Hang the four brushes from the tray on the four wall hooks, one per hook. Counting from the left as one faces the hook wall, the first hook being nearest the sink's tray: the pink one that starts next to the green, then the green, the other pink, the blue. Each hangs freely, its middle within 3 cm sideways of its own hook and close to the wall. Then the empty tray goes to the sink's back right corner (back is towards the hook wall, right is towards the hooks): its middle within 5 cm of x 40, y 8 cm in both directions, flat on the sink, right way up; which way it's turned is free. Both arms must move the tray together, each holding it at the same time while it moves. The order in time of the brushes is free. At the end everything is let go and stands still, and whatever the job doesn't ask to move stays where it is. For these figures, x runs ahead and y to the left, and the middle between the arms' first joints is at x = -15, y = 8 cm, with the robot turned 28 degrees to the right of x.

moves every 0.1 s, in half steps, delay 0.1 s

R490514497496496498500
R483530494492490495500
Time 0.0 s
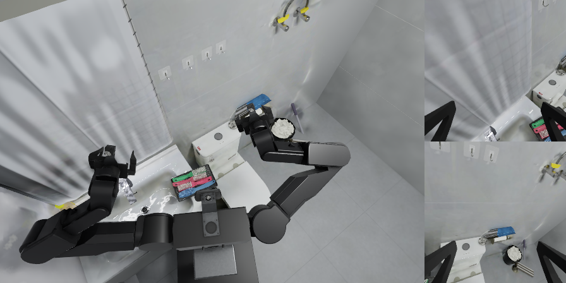C561 R538690391488531594593471521099e614690337 L414678339491536593596528499099e360694257

R463562488485482490494
R448592482479474486494e490506515
R430614477476464481490e485512525
R427622472474462477493
R421628472472458483490
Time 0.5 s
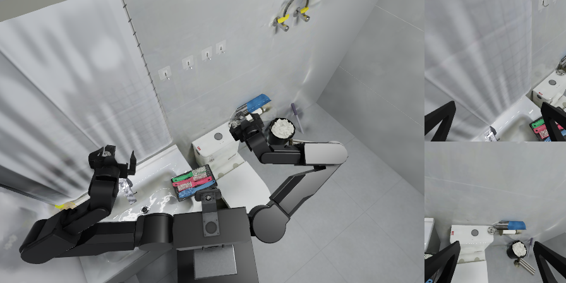C561 R526710388473547584582466545087e612693341 L414678339491536593596528499099e360694257

R419636471472456483494
R427634472473458485490
R426632474473458485494
R430632481473460487490
R429630485475460489494
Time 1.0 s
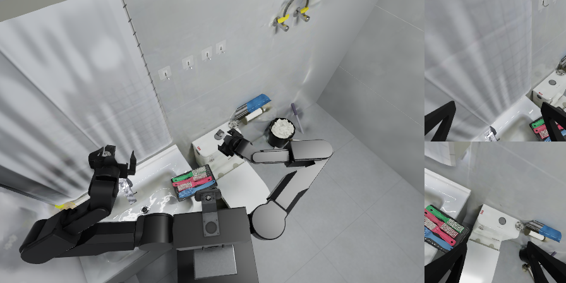C561 R507741381452566557552469580072e605705351 L414678339491536593596528499099e360694257

R431632485475460489490
R433632485477460492494
R433632487477460494490
R433632489479460494493
R430632493480460496490
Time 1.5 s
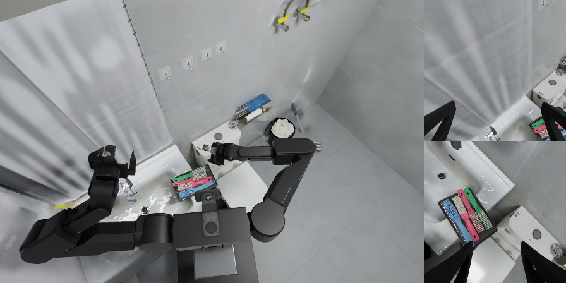C561 R489772374440577522513482598055e592717361 L414678339491536593596528499099e360694257

R432630493480460498494
R436630495482462498491
R438626499484464500494
R448616501486472501492
R457608506490480501495
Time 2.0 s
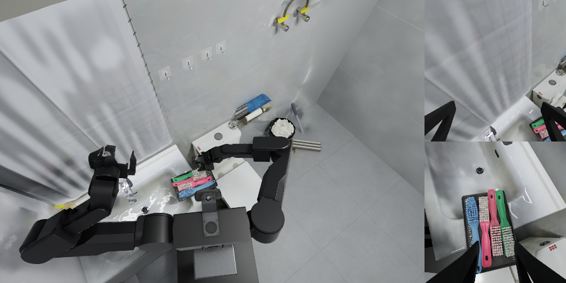C561 R472800369437576487475496597041e573730369 L414678339491536593596528499099e360694257

R473598505492488499500
R483594504494494497500
R494588501
R498588502
R500574498
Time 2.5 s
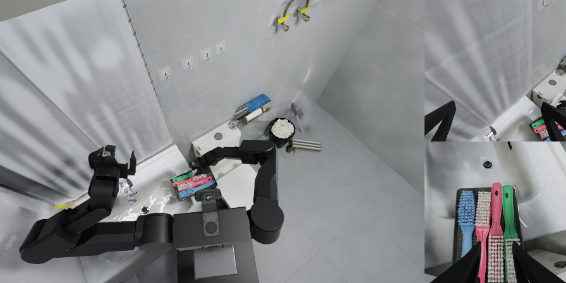C561 R468820370437575480467498595038e561740370 L414678339491536593596528499099e360694257

R500562496
R498542496
R498530498
R499516494
R499510494
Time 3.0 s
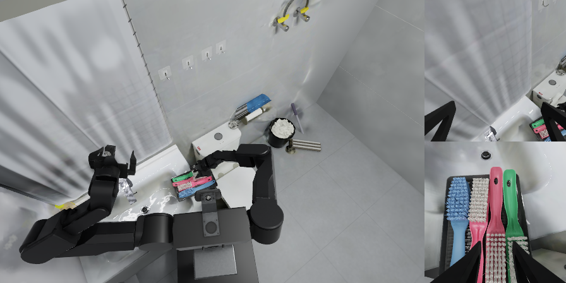C561 R468829371438576481468498595038e557746369 L414678339491536593596528499099e360694257

R497508492
R497508492
R497506492
R497506490
R499506494
R498504496
hold
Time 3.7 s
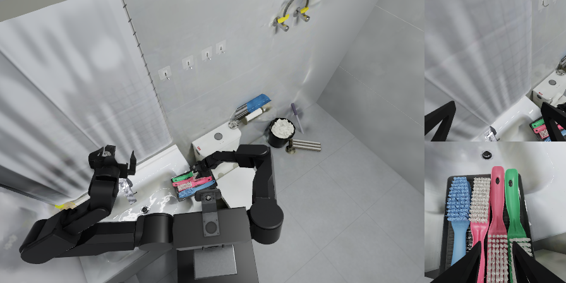C561 R468830370438576480468499595038e557747369 L414678339491536593596528499099e360694257

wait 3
R498508500
R496518498
R496526496
R496530496
R500528500
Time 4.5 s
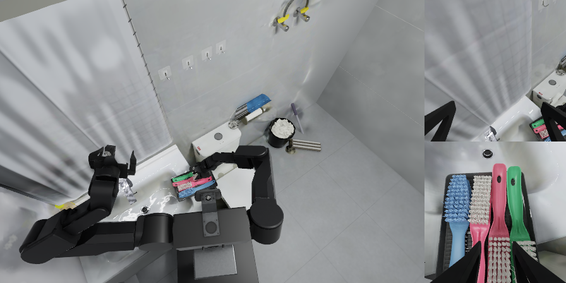C561 R467833369438575479467499595038e555749368 L414678339491536593596528499099e360694257

R500526502
R502524502
R502524502
R502522502
R502520502
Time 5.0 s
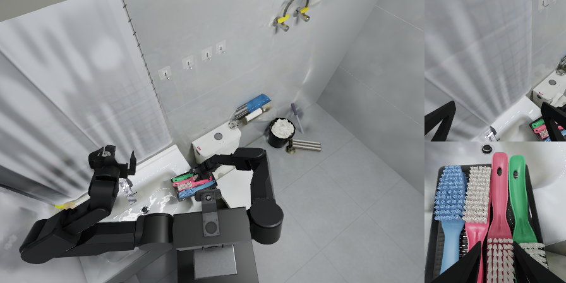C561 R467840369438575480468499595038e552752367 L414678339491536593596528499099e360694257

R502512502
R502504500
hold
hold
R502500500500498500478
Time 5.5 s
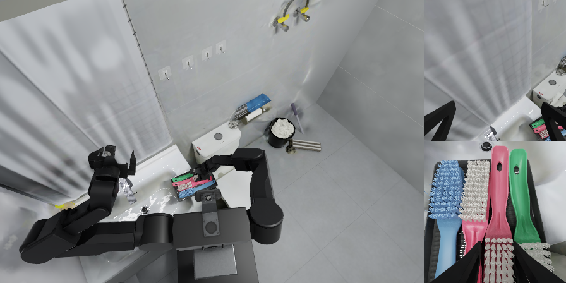C561 R467841369438576480468499595038e551753367 L414678339491536593596528499099e360694257

R502500500500498500478
R500500502500500500486
R500500502500500500487
R500500502500500500487
hold
R499492508
R499484512
R498472516
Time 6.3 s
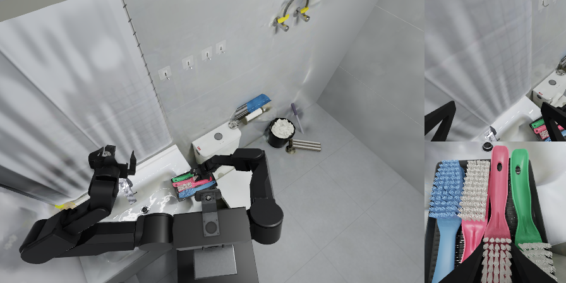C561 R467841369438576479467500594029e551752367 L414678339491536593596528499099e360694257

R496462520
R496442518
R499428512
R496420498499498506490
R506426501
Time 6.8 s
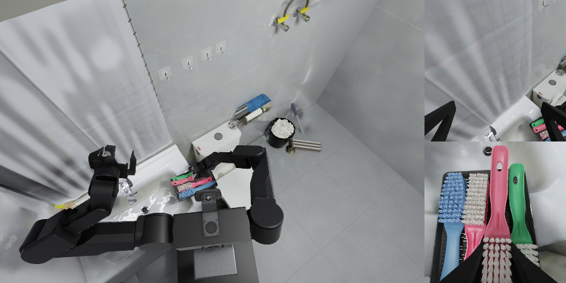C561 R466832369439576477466501594029e553748369 L414678339491536593596528499099e360694257

R506450503
R500470502
R500484502
R502486504
R500486504
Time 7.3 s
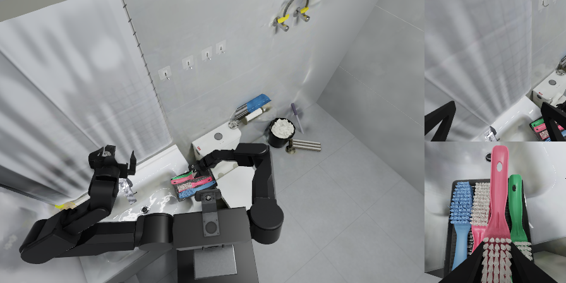C561 R466827369439576477465501594029e556744370 L414678339491536593596528499099e360694257

R500486504
R501488506
R503492506
R502494504
hold
hold
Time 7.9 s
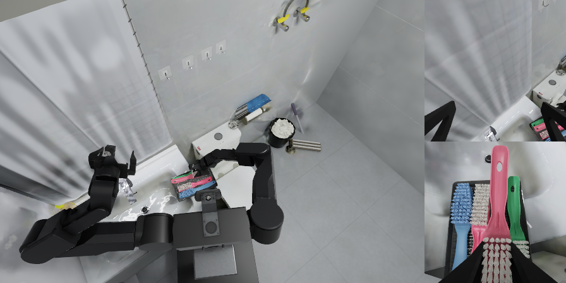C561 R467826370438575477466500594029e558744370 L414678339491536593596528499099e360694257

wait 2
R503482506504506504490
R509464511505512507490
R522432516507520513490
R526410521510526517490
R530384521511528525490
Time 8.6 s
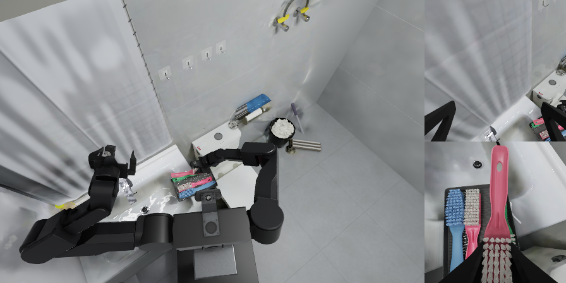C561 R470815376431572493482492598029e568741368 L414678339491536593596528499099e360694257

R528370519513530530490
R524364519513532532490
R520362516513530532490
R510362515513530533490
R506360519515530534490
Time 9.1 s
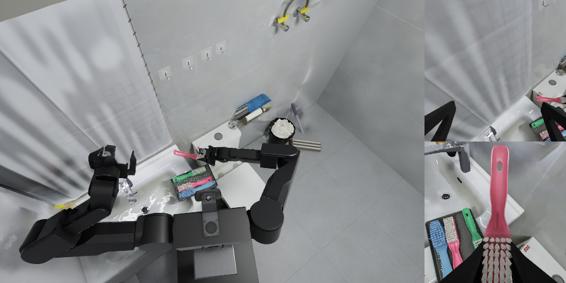C561 R477782386417550526519480596029e588736362 L414678339491536593596528499099e360694257

R498362520515530534490
R494366519513530533490
R486366519513528533490
R478368518513528533490
R466364517516526536490
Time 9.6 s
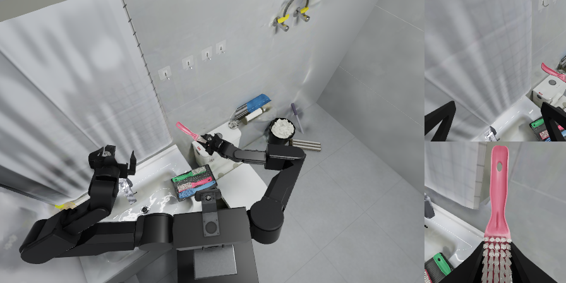C561 R479749397422522559556480581029e590735361 L414678339491536593596528499099e360694257

R453358511518522538490
R454366515516520536490
R460370520517522534490
R465390525515520532490
R465408528513516528490
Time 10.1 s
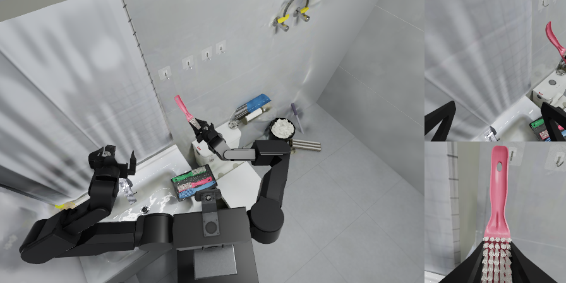C561 R471716401435490575576490565029e575734368 L414678339491536593596528499099e360694257

R470444539510514519490
R469462543508512515490
R471488545505510509490
R471504545501506506490
R475518546500506504490
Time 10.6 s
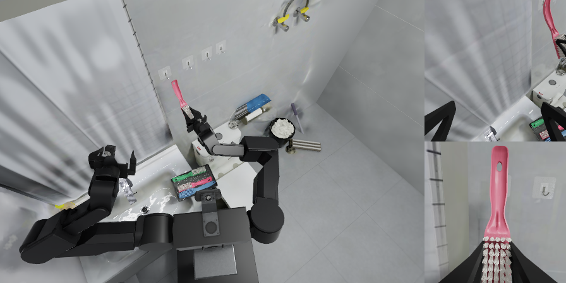C561 R465706410443476579582496558029e564733371 L414678339491536593596528499099e360694257

R475528544
R476538534
R483536524
R490524515
R491518507
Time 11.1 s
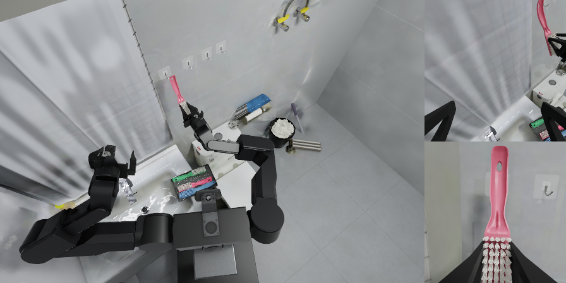C561 R463708416445475580583496556029e560735372 L414678339491536593596528499099e360694257

R490516503
R490518501
R490518501
R492514501
R496508502
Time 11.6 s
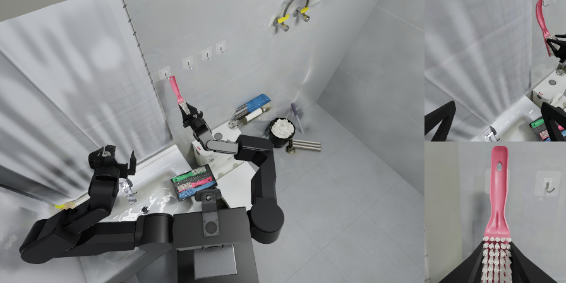C561 R462710416445476580583497556029e559736372 L414678339491536593596528499099e360694257

hold
hold
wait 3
R497504506
R493508509
R490514515
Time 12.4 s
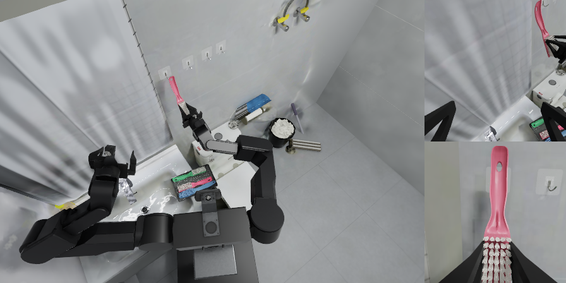C561 R461710417445476580583497556029e558737371 L414678339491536593596528499099e360694257

R490516515
R490518517
R490516517
R490514515
R493512513
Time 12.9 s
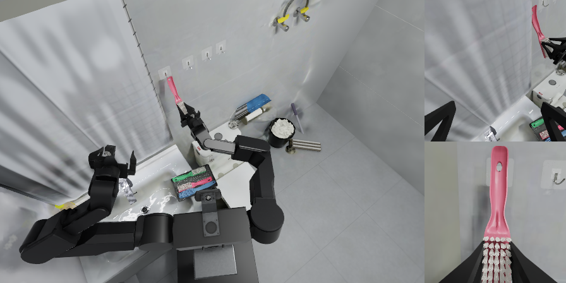C561 R458714420445476580583497556029e556738371 L414678339491536593596528499099e360694257

R497508510
R501504506
hold
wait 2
R502498502
R502498504
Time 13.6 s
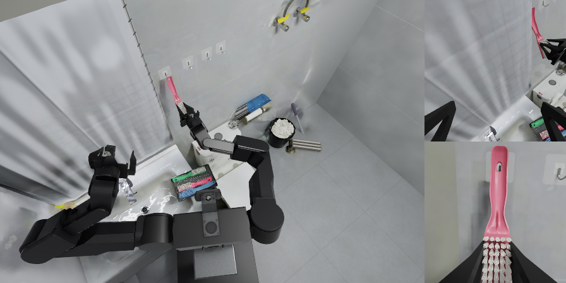C561 R457715421445476580583497556029e555739371 L414678339491536593596528499099e360694257

R502498504
R502500504
hold
hold
R499500506
R495504508
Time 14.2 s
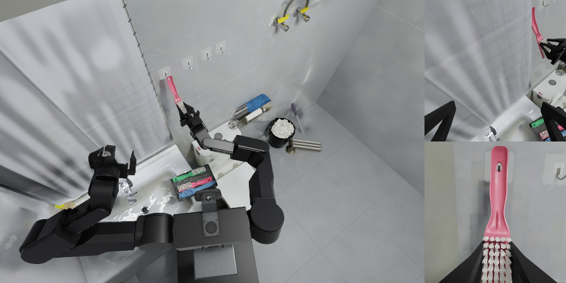C561 R457715422445476580583497556029e555739371 L414678339491536593596528499099e360694257

R495506510
R491506507
R493508507
R493510509
R493510509
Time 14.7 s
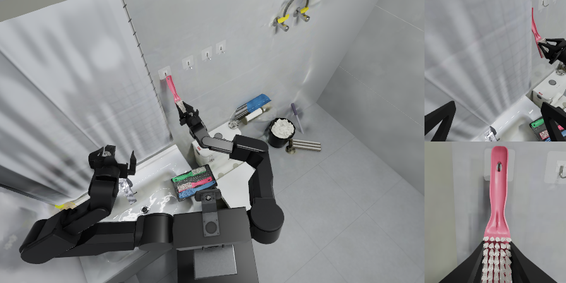C561 R456716424445476580583497556029e554740371 L414678339491536593596528499099e360694257

R493510509
R491510511506500503490
R488514515509500507490
R486524523513500509490
R485524527517502512490
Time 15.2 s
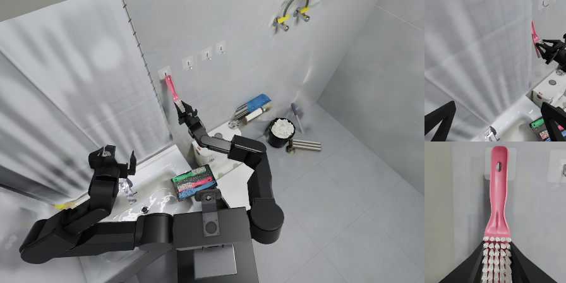C561 R453718427445467577582497557029e551743371 L414678339491536593596528499099e360694257

R485526533519504512490
R483524532519502512490
R487522533517504510490
R487520529515504510490
R490514521512502505490
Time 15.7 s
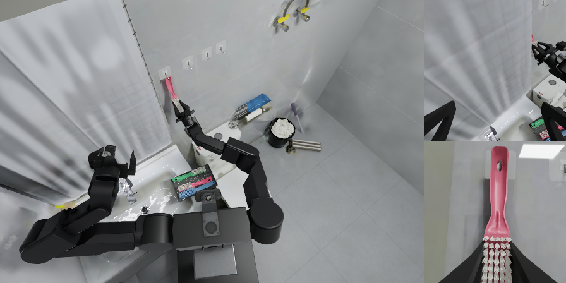C561 R450721433451447569583497556029e543748369 L414678339491536593596528499099e360694257

R494514517506502503490
R501506510
R500504504
R496500498
R496500496
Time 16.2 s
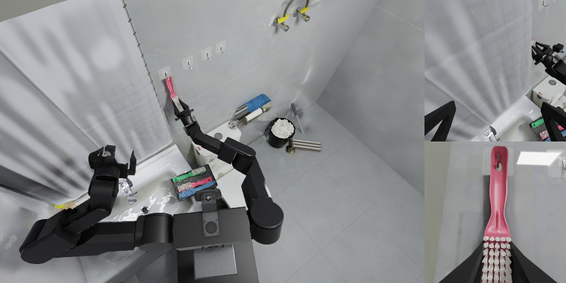C561 R449723435452445569583497555029e540749369 L414678339491536593596528499099e360694257

R496500496
R496500498
R496500496
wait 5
R500500500500500500522
R500500502500500500522
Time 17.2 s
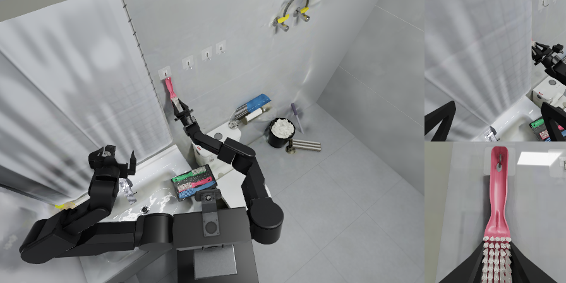C561 R449723435452445568583497555032e540749368 L414678339491536593596528499099e360694257

R500500500500500500517
hold
hold
hold
hold
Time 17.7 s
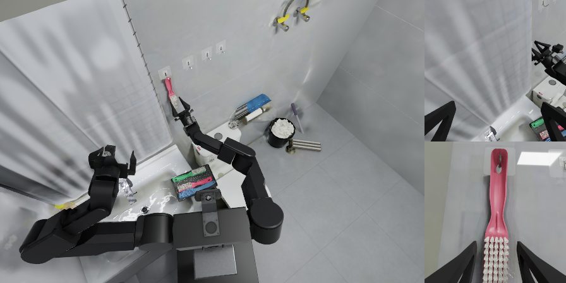C561 R449723435452445568583497555049e541750368 L414678339491536593596528499099e360694257

R509500487
R517500474
R534498441
R554502427
R574514409502500482500
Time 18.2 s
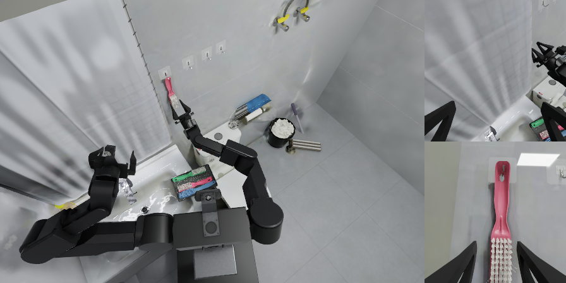C561 R454722426453445569584497555049e548750368 L414678339491536593596528499099e360694257

R577522396504502466500
R567526415508502445500
R552534447508502428500
R545526471516500421500
R550520479520498422500
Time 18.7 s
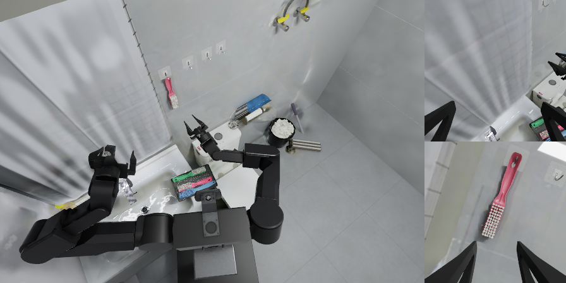C561 R467733412437469571576459550049e570743367 L414678339491536593596528499099e360694257

R550538483518494421500
R550540483518490423500
R556536488520488424500
R555532490522482426500
R555532492523476430500
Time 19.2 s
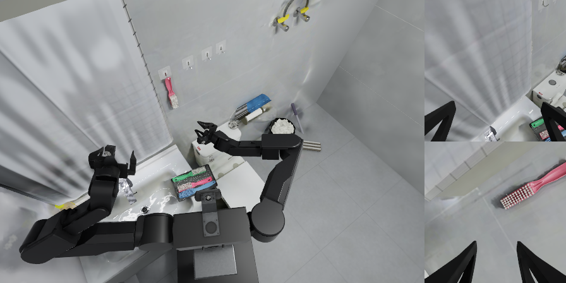C561 R478746407421514560518411543049e585713365 L414678339491536593596528499099e360694257

R557534494525472432500
R555538494525466436500
R553538495524460440500
R548540499526460442500
R540542498528460445500e497472494
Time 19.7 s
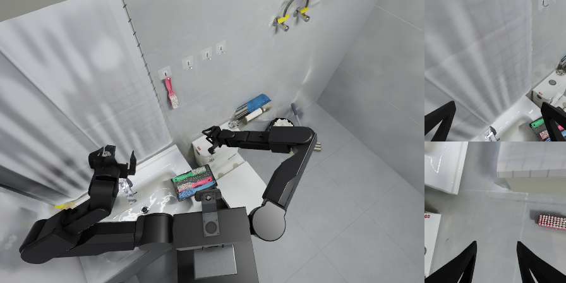C561 R489759401421549537454413515049e587695361 L414678339491536593596528499099e360694257

R526544487528456445500e488486501
R508542477525454450500
R498552466526450448500
R492552461528450447500
R484550456530448449500e431486521
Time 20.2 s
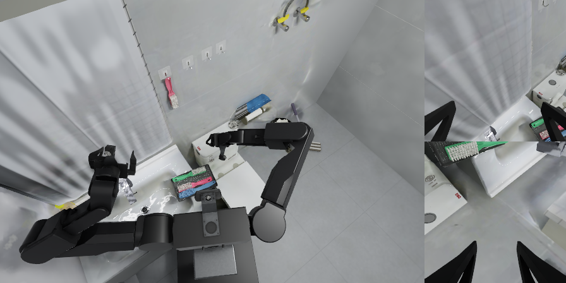C561 R493773395440576523421447468049e577689363 L414678339491536593596528499099e360694257

R478556441528444449500e425500524
R465560432521444456495
R460570423519438454495
R466572424515434453495e379506519
R469568430511434455500e386514512
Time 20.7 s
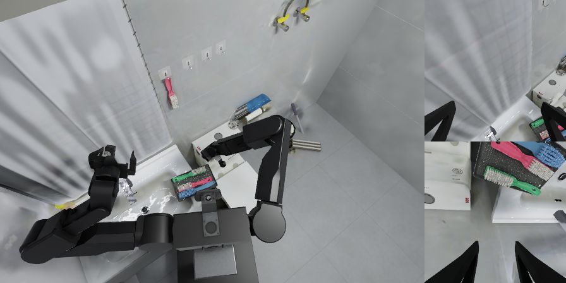C561 R485788381467593517440494420044e553688368 L414678339491536593596528499099e360694257

R468568436504436458500
R470576437503432456500
R467568450502434460500e411554505
R469568452498440466500e431568507
R468564458493448473495
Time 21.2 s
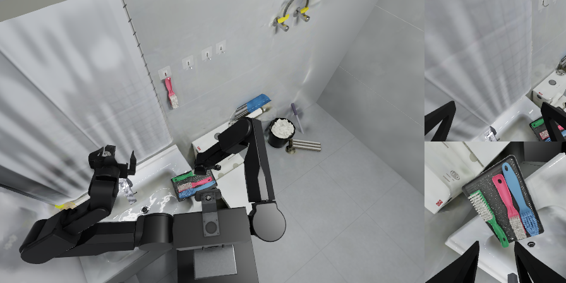C561 R479805365496600508499507400043e528695369 L414678339491536593596528499099e360694257

R465556466493452475495
R475560485498464480500e454568499
R482570498497478488500e477584504
R488564499494492495500
R492548515500500498500
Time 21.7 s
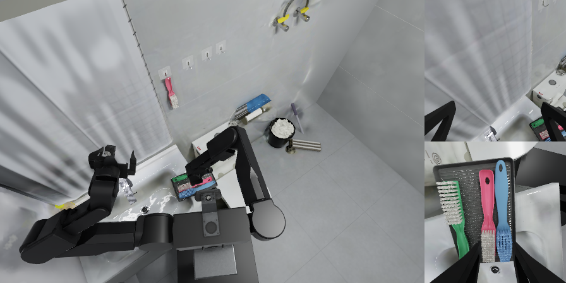C561 R473820357509600502530499405038e518711369 L414678339491536593596528499099e360694257

R494530517e514546505
R499524512e527550509
R496516496496506504500
R509504511
R506496517
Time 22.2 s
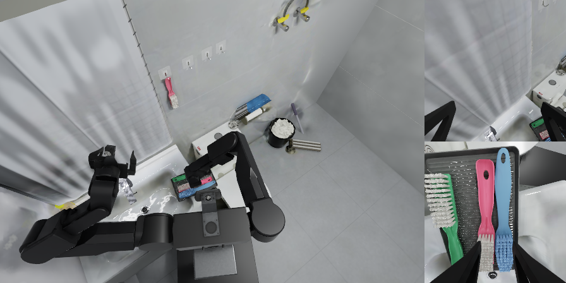C561 R471825357509600502532499405038e519720370 L414678339491536593596528499099e360694257

R504496517
R506496517
R506496517
R505498511
R501500506
hold
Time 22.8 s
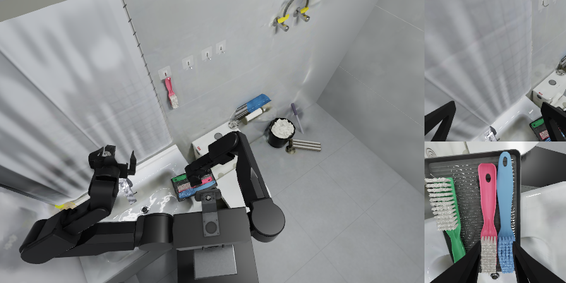C561 R472825358509600503531500405038e520720370 L414678339491536593596528499099e360694257

hold
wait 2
R501514506
R501530512
R502544518e514556499
R505558509e518574498
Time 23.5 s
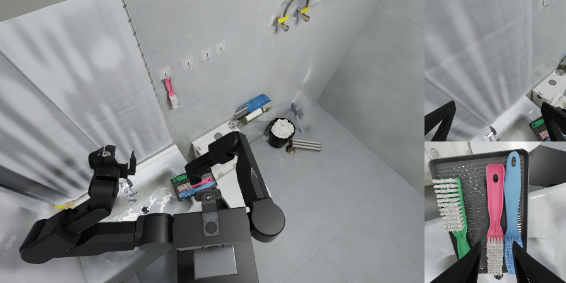C561 R472827363510599506532503405038e520723370 L414678339491536593596528499099e360694257

R501560494494504499500
R500552504
R495542508e511554493
R500542502e519562492
R492538481494504503500
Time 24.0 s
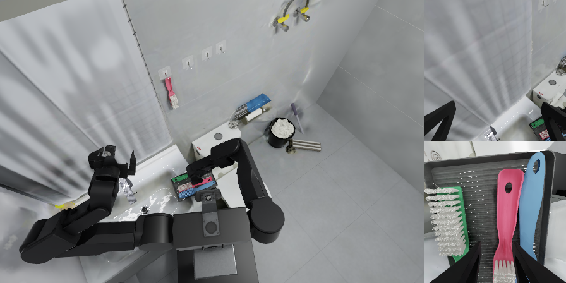C561 R471838364509599504531501405038e523735369 L414678339491536593596528499099e360694257

R502530496
R504520504
R502518500e525544495
R501514490e525542495
R498514482492506503500
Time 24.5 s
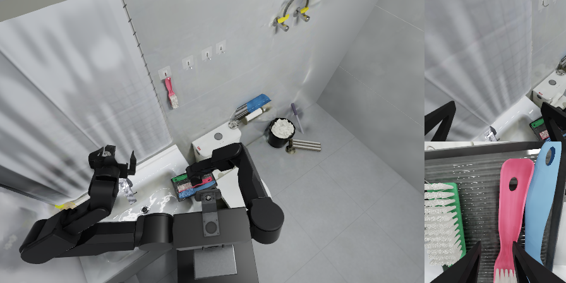C561 R471842365510599505530502405038e525742368 L414678339491536593596528499099e360694257

R501506490
R501504494
R501504494
R501504494
R501504494
R498502496
R498502496
R498502496
R498502496
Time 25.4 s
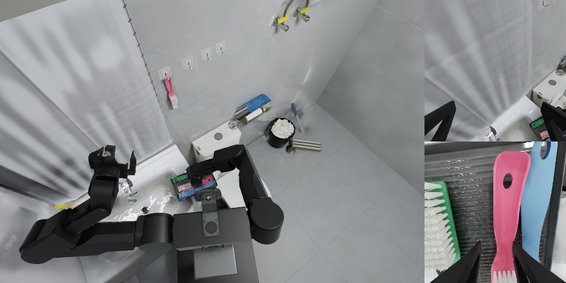C561 R471843364510599504529501404038e527745368 L414678339491536593596528499099e360694257

R500502496
hold
hold
hold
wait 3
R500504500
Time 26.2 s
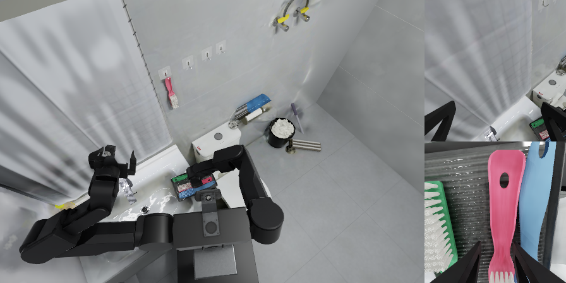C561 R471843364510599504529500404038e527746368 L414678339491536593596528499099e360694257

R500512498
R502516498e511526493
R504518496e515532492
R497512494498502502470
R505504509502502500470
R507502509502502500483
